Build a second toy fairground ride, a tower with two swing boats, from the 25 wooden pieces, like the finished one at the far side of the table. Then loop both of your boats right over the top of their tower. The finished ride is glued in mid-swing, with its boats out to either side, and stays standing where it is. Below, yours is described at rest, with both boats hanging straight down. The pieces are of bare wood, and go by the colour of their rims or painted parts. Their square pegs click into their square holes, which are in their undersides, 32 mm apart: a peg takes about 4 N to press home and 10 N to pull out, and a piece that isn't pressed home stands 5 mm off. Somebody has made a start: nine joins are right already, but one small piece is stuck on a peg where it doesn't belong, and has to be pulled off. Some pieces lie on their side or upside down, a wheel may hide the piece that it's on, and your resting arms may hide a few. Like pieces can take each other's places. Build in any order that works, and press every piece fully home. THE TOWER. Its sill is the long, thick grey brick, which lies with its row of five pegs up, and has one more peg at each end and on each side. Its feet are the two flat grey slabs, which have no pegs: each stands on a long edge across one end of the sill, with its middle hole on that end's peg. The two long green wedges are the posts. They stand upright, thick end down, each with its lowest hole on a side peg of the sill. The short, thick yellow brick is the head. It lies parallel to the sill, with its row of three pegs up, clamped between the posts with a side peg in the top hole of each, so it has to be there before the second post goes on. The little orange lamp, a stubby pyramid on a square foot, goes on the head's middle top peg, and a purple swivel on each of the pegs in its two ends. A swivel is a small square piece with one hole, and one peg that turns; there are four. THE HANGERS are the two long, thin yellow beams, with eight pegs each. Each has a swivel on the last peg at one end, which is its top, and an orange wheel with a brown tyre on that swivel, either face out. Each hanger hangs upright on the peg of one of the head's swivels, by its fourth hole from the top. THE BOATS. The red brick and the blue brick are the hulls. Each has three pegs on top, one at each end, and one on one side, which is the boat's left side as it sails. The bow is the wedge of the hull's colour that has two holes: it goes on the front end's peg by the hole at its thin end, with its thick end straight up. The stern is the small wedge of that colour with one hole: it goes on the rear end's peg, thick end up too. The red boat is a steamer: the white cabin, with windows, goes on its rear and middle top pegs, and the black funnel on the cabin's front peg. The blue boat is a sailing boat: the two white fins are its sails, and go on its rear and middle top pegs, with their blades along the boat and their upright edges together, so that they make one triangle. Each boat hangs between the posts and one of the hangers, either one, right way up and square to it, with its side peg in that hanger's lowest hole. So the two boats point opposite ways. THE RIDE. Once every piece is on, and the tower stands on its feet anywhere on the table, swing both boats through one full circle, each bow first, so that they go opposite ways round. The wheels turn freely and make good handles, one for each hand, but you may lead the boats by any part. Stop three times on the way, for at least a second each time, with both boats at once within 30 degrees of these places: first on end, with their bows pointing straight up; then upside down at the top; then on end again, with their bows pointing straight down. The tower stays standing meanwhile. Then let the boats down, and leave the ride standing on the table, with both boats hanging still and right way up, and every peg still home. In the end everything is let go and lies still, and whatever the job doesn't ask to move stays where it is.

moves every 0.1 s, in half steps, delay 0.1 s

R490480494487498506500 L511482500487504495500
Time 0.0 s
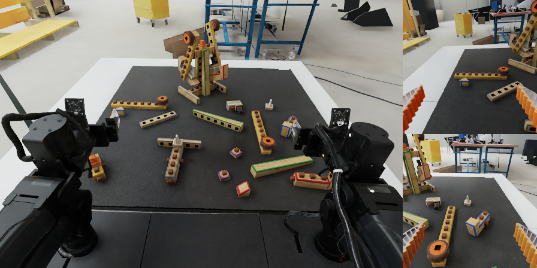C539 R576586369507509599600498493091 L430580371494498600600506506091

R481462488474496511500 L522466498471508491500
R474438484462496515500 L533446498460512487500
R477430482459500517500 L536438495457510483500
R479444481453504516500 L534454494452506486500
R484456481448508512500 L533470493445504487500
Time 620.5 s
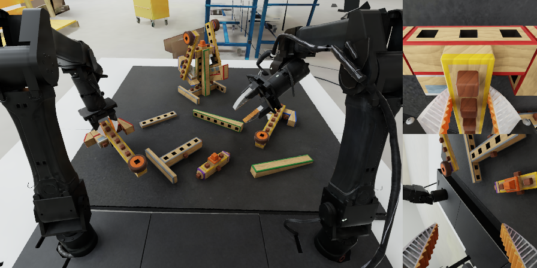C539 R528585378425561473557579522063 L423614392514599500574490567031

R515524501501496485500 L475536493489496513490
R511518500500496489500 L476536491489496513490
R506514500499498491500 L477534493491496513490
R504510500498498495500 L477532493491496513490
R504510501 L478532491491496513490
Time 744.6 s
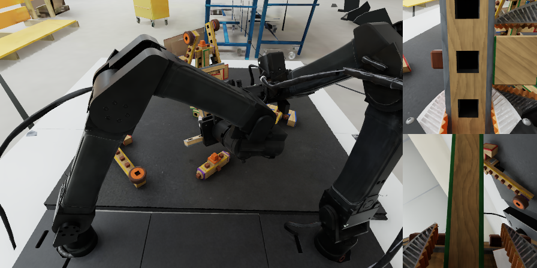C539 R508583390405529507522585451063 L504587377464526590592493539031

R587500508480510490500 L495502496497502507490
R574514503467510485500 L479490494486502497490
R560532495455510483500 L461478489477500487490
R547550490445512481500 L456466487469504475490
R545566489440514479500 L464462488467508468490
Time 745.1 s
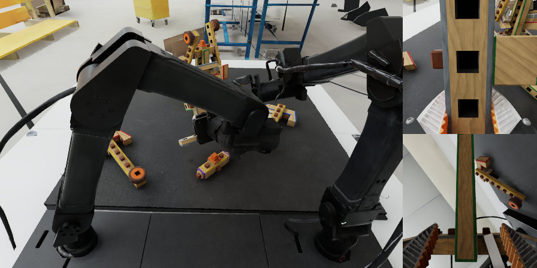C539 R521583394407534511522578441063 L498584376464532587591491541032

R545572489438516476500 L475478486467516468490
R544570491440516473500 L489494485467522470490
R520576488444514474500 L504510484468528471490
R499576485452512475500 L516514487474532473490
R491568484459512480500 L527516491481530478490
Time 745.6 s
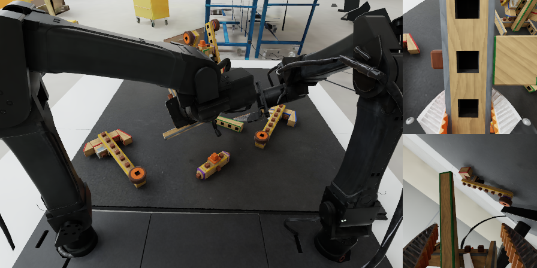C539 R526593395411544506523556420063 L488577372477554581589478540031

R495548485468510483500 L536518495486534475490
R502536488477508487500 L543520495487538472490
R509532488483506487500 L547526495490544466490
R509530488485506488500 L556522498495546464490
R509530488485504488500 L563512503499540470490
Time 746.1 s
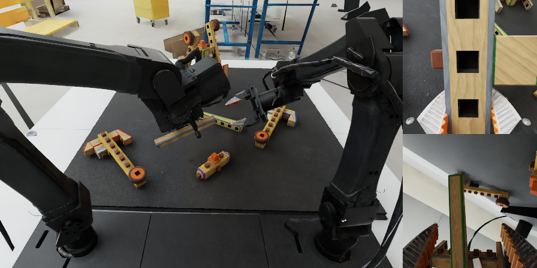C539 R524597395412548503523547414063 L485581369496565576591471529031

R509528488487504489500 L571504506503540471490
R509528488487504491500 L573498506507540471490
R509528488487504491500 L567498504510540469490
R509528488487504491500 L562488507511534472490
R509528488487504491500 L566482506514536469490
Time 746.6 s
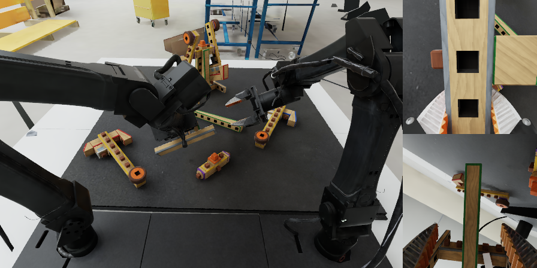C539 R524597395412548503523546414063 L487587367514567572592463516031

R509528488487504491500 L569478505517538466490
R507524488488504491500 L567478504517540466490
R506518490490502492500 L565470508516532470490
R504512491493502495500 L566460513516526474490
R503508493494500498500 L563458514516522476490
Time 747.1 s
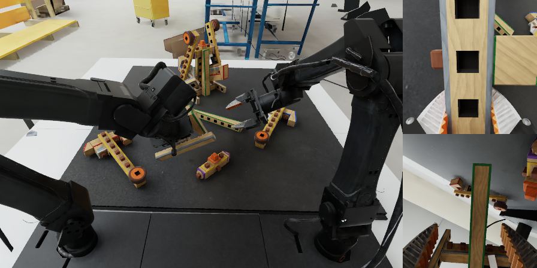C539 R525600394414551503523543413063 L488590365528565571590456505031

R501506492494500498500 L557460513514518480490
R501506492 L553464512514516480490
R501504492 L551464511514516480490
R501504492 L551464511514516480490
R501504492 L550464510514516482490
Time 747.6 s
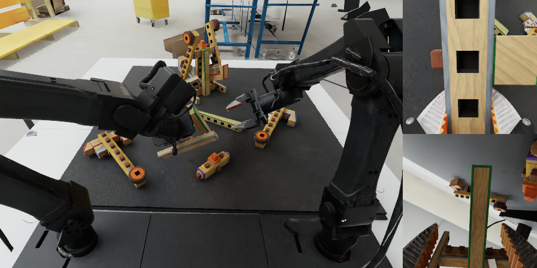C539 R525600394414551503523543413063 L489590366530564571589455503031

R501504492 L550464510512516481490
R501502492 L550464510512516481490
R500502494 L550464510512514481490
L549464512514514482490
L549464512514514482490
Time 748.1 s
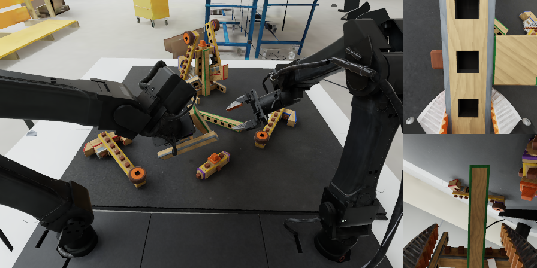C539 R525601394415552502523541412063 L489590365530564570589455503031

L549464512514514482490
L549464512514514482490
L549464512514514482490
L547464512512512481490
L543468512512510481490
L534472511509506482490
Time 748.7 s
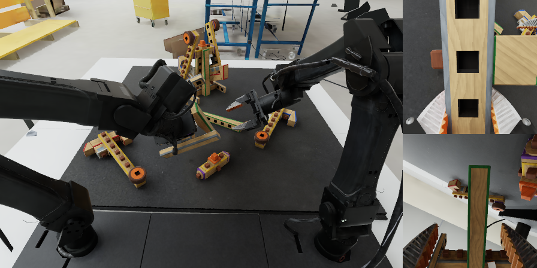C539 R525601394415552502523541412063 L491589366533563570589454499031

L530474511508504484490
L528476511508504486490
L526476510508504486490
L526476510508504486490
L526476510508502486490
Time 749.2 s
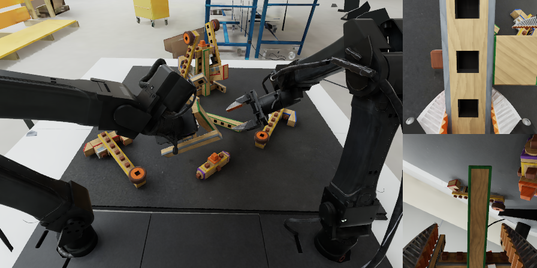C539 R525601393415552502523541412063 L492588366535562570588453497031

L526476510508502486490
L525476512508502486490
L525476512508502486490
L525476512508502486490
L525476512508502486490
L526476510508502486490
L524478511508502486490
L520480510507500488490
L517484506506500490490
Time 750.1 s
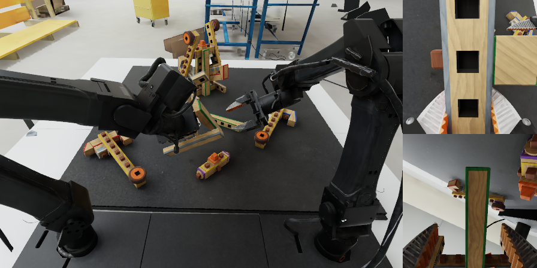C539 R525601393415552502523541412063 L493587366537560571587451496031

L515486506505500491490
L512488507505500493490
L512488507503500493490
L512488507503500493490
L513488505505500493490
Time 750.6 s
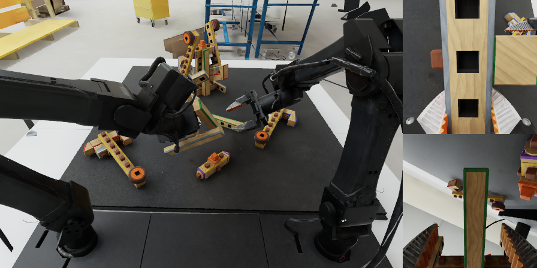C539 R525601393415552502523541412063 L494587366538560571587450496031

L513488505505500493490
L513488505505500493490
L512488507505500493490
L512488507505500493490
L510490506503500493490
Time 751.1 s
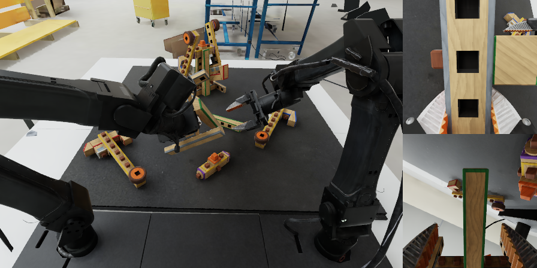C539 R525601393415552502523541412063 L494586366538559571586450496031

L509492505502500494490
L509492505
L509492504
L509492504
L509492504
L509492504
L509492504
L509494504
L507494503
L506496502
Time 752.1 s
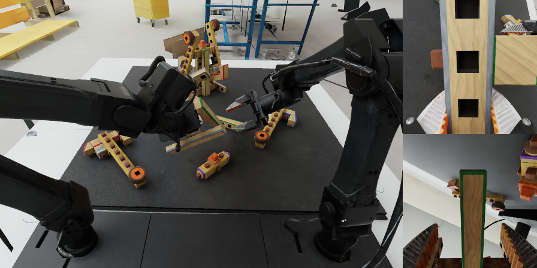C539 R525601393415552502523541412063 L495586367539558571585448495031

L504498501
L504498501
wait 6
R484508496
R471516493
R473514498
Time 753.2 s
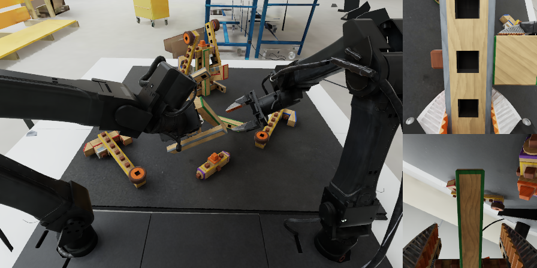C539 R524602392415552500524539411063 L495586367540558571585448495031

R474510511504504501500
R479506522508506501500
R475510520506506500500
R478508519506504500500
R481506521506504500500
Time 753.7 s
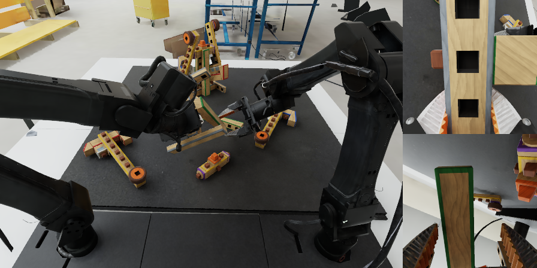C539 R518605390415552498525538411063 L495586367540558571585448495031

R486510520504506500500
R486514518504506501500
R485516516
R486514518
R488512519
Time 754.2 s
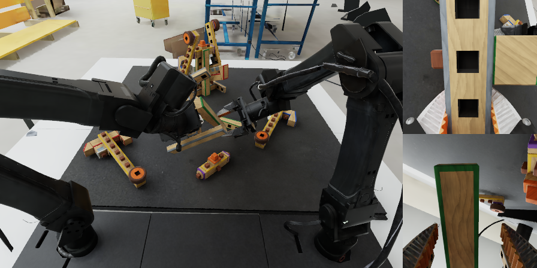C539 R516605390414552500524539411063 L495586367540558571585448495031

R493512519
R498512516
R499512515
R499512513
R499512513
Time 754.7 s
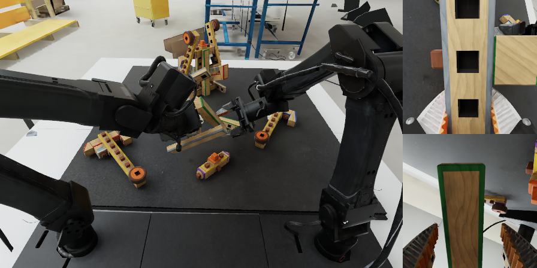C539 R515606391414551500523539411063 L495586367540558571585448495031

R499510515
R499510515
R499510515
R499510515
R499510515
R499510515
R499508513
R501502509
R500498506
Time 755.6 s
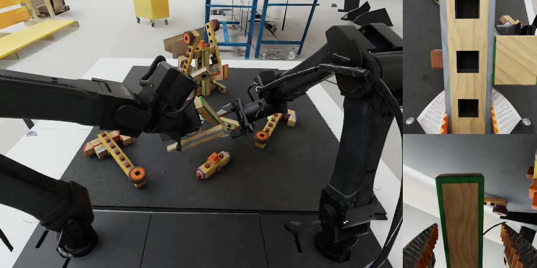C539 R514607392414552501522539411063 L495585367540558571585448495031

R500498504
R500498504
hold
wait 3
R501500503501500498460
R501500503501500498460
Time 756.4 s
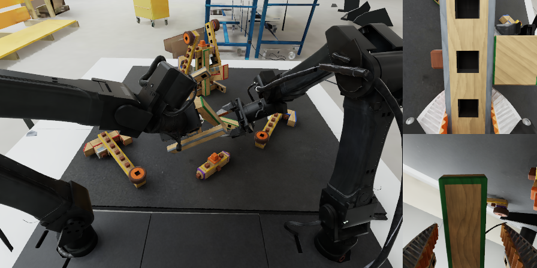C539 R514607392414552502522540411054 L495585367540558571585448495031

R499498502500500500475
R500498500500498500489
R501498498498498499489
R501498498498498499489
hold
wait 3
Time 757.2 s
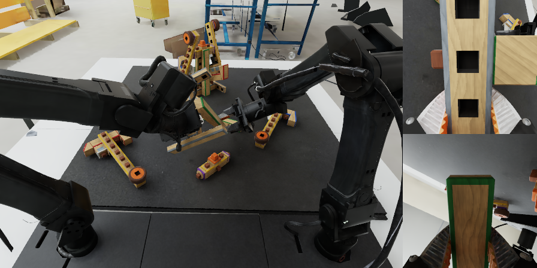C539 R514607393415552502522541411031 L495586367540558571585448495031

hold
hold
hold
hold
L500500500502500501533
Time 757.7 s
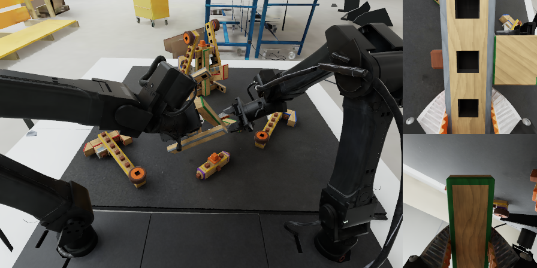C539 R514607393415552502523540411031 L495585367540558571585448495031

L500500500502500501533
L496504499499500502522
R496488500502500505490 L490520494495500509500
R496486500502500507490 L487526491494500510500
R496486500502500507490 L487526489494502510500
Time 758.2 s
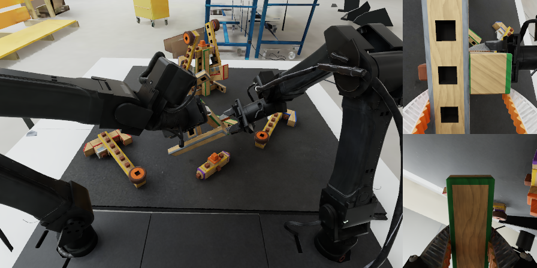C539 R515609393416555502523539411031 L497582368542553574583444494063

R496488500502500507490 L487526491494500510500
R494488498502500507490 L487526491494500510500
R494488498502500507490 L487526491494500510500
R496488499502500507490 L487526491494500510500
R496488499502500507490 L487526491494500510500
R494488498502500507490 L487526491494500510500
R514502508499510508490 L487526491494500510500
R532516517497522507490 L487526491494500510500
R541510516501524503490 L488524491495500509500
R547496522510524497490 L490522492495502507500
R542476525516520491490 L494518493494502504500
R537462521521516489490 L497516492494502504500
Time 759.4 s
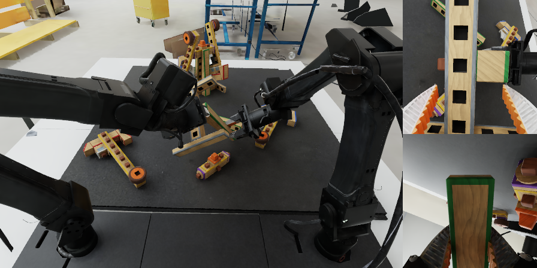C539 R521614393418557508516535408031 L496583368540555573584446495063

R538454517524514488490 L497516492495502502500
R541458509522512487490 L498514495
R544466504519512484490 L498512495
R546470498515510482490 L498512495
R546468496515510482490 L498512495
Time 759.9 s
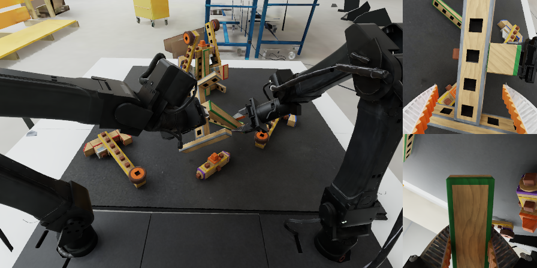C539 R529609396425563520512543410031 L495584368539556573585447495063

R548466497516510480490 L498512495
R550464498518510481490 L498512495
R551462496518510481490 L500512496
R553460497516510480490 L500512494
R555458497516512480490 L500510494
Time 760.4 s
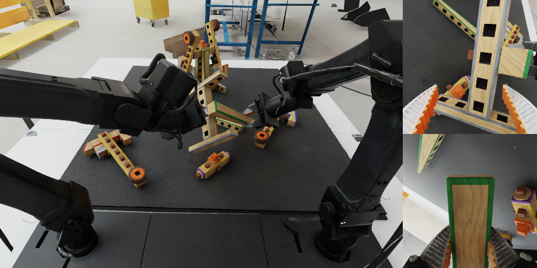C539 R537604396435570529513548413031 L495584368539556573585447495063

R555452497516512480490 L500510494
R556444500518512481490 L500510496
R557438503519512484490 L500508496
R555432506521512484490 L501508496
R552424509523510485490 L501506496
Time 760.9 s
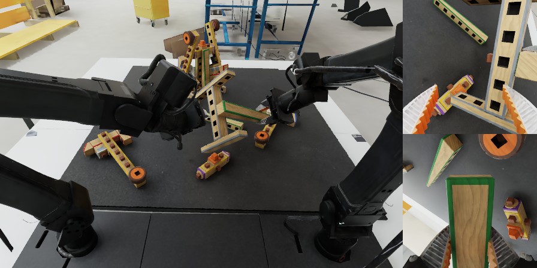C539 R547599395445576536513550414031 L495584368539556573585447495063

R550420510523510485490 L501506496
R548418508522510487490 L501506496
R549418506522510487490 L502506494
R549418502522510487490 L502506494
R548418499522510487490 L501506496
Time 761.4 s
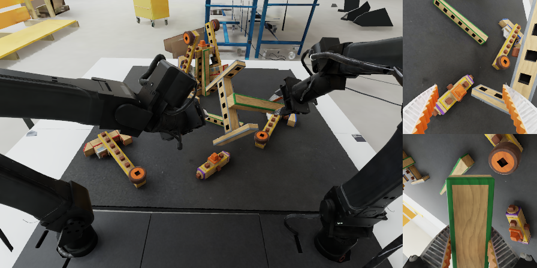C539 R556590395454577544512554417031 L495584368539556573585447495063

R547416495520510486490 L501506496
R548416493520512486490 L501506496
R552410488521512484490 L501506496
R557404481524514483490 L501506496
R558400473524514481490 L502506494
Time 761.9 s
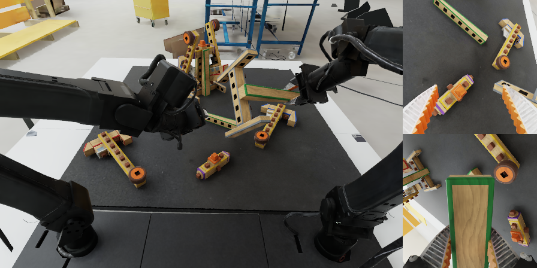C539 R565578393462577551512559420031 L495584368539556573585447495063

R556400466522516481490 L502506494
R553406463521514480490 L501506496
R551410455519516479490 L501506496
R549414450519516479490 L501506496
R547414445519516479490 L501506496
